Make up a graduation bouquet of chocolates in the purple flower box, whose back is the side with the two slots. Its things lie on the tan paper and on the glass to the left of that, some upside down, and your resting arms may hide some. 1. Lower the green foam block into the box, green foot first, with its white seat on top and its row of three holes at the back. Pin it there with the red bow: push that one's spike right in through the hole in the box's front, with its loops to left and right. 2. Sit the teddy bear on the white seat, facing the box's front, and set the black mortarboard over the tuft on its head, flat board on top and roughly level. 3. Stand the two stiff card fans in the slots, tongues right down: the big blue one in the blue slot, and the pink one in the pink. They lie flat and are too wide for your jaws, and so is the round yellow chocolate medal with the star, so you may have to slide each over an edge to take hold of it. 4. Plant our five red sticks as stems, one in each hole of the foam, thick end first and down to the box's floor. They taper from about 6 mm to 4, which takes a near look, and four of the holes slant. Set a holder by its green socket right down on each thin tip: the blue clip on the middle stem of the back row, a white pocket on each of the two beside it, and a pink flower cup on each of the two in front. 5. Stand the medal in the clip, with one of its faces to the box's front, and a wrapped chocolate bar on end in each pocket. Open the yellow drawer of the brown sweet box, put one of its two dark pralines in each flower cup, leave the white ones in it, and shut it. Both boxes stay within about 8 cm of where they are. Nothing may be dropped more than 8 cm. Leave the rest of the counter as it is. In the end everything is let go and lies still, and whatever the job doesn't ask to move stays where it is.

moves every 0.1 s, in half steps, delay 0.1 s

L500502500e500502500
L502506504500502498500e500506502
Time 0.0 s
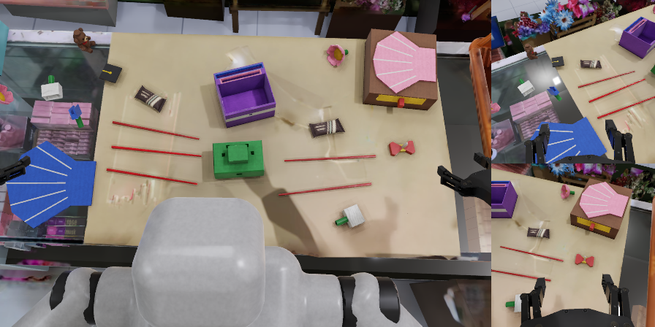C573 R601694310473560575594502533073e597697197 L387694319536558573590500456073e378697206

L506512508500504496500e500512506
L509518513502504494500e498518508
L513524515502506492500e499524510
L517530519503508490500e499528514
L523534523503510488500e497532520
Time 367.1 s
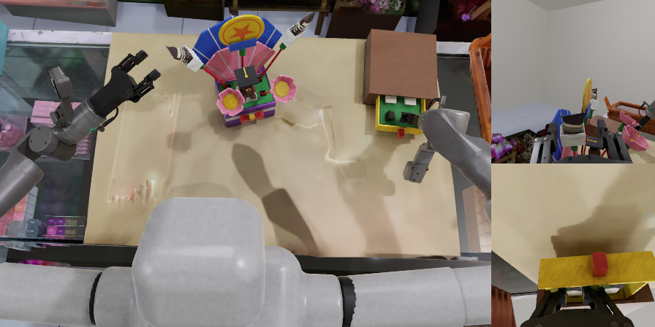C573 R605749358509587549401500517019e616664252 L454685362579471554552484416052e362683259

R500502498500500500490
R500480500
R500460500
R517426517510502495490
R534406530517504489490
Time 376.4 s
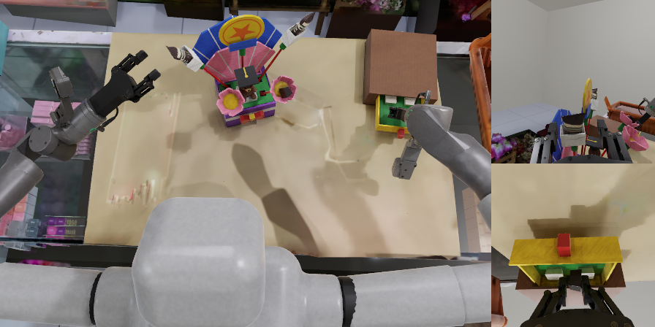C573 R601740358515583553402507517019e616670251 L454685362579471554552484416052e362683259

R584424497527510485490
R578424500531510488490e480644455
R588424495529510484490
R551464491515506491490
R514492495
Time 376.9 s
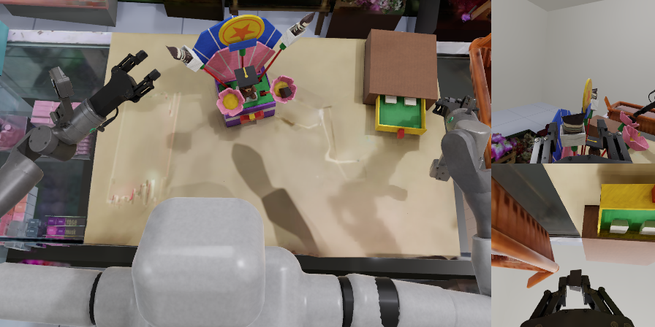C573 R621724357530567567405516527019e615700239 L454685362579471554552484416052e362683259

hold
hold
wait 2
R496500502e500500500
R490498507502498502490e500502504
R479494515504494504490e500504506
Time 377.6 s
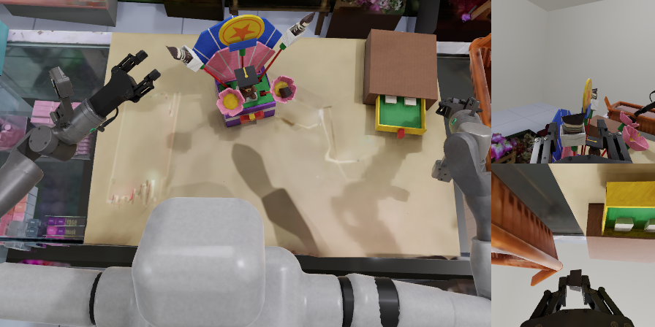C573 R620724357529567568405515526019e614702238 L454685362579471554552484416052e362683259

R469488524508492508490e499506510
R460484532509490511490e499508514
R450480539513486511490e497512518
R440474545515484513490e497512522
R425468548515480515490e497512528
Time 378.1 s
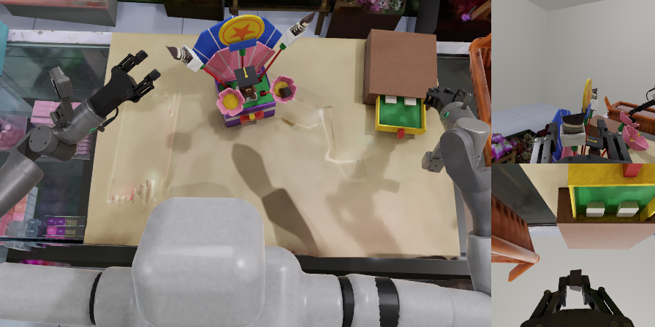C573 R609721365515563576401505516019e614703242 L454685362579471554552484416052e362683259

R417458552517478513490e496512534
R407448553521474513490e496510538
R395440552521470515490e496508542
R385432550523468513490e495504548
R377420546525466511490e495500552
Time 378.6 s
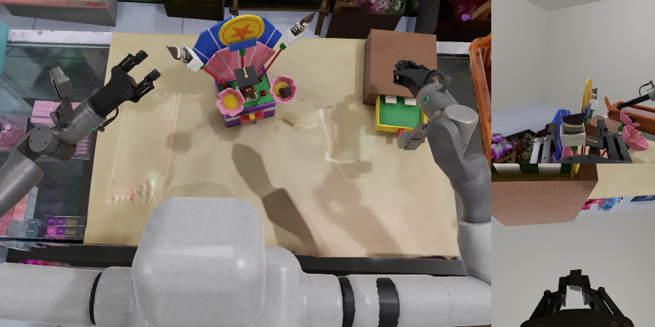C573 R583708377488550586401492491019e613705251 L454685362579471554552484416052e362683259

R368412537523462511490e495496554
R362404527526460509490e493490558
R361398517528458505490e493484558
R356400502526456501490e493478558
R354400488526456499490e493470560
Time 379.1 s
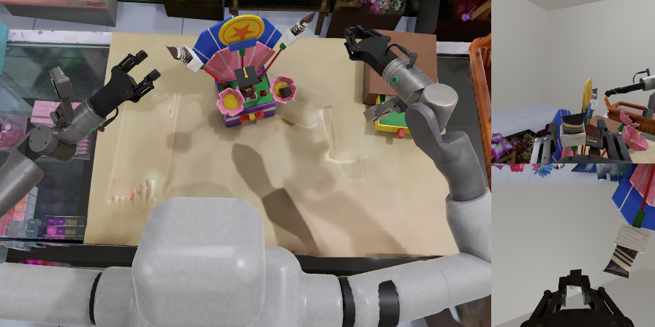C573 R548687382453530583412491454019e611703264 L454685362579471554552484416052e362683259

R355402474528454496490e491464558
R358408458526452491490e491458554
R365416447525452489490e491450552
R375426439525454485490e491444548
R386442430525456481490e490440542
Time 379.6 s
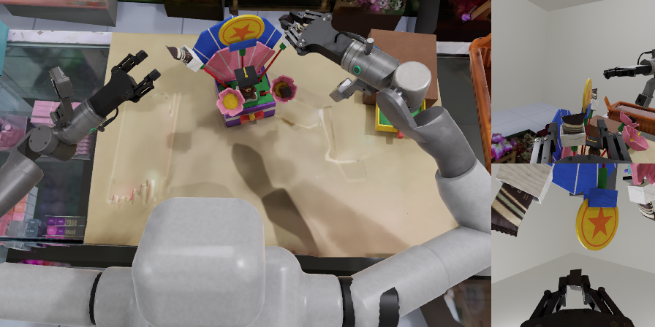C573 R512667371423519561439510421019e609692277 L454685362579471554552484416052e362683259

R396454424525456477490e490436536
R408468421523458473490e490430530
R424480424522462471490e489428523
R438492427520464471490e489428515
R454502431518468469490e490428507
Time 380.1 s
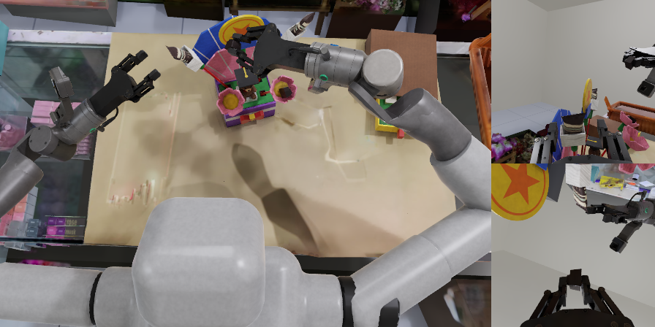C573 R490661350411529534478536409019e607677284 L454685362579471554552484416052e362683259

R469510438518472467490e490430501
R481514445516474467490e490432495
R493518452514478469490e490436491
R502520460512482469490e491440487
R510520466512486471490e491444485
